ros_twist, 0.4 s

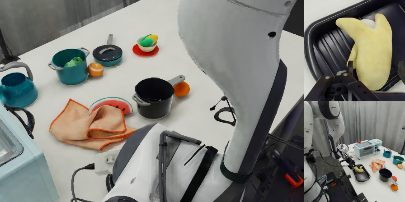R 412 116 43, 25 -56 -79, -77 -61 20, 69. Camera 200 434 680, 41 -61 -68, -83 -55 0

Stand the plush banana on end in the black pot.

twist: {linear: {x: -0.001, y: 0.001, z: 0.000}, angular: {x: 0.01, y: 0.00, z: -0.01}}
gripper: {position: 0.030}
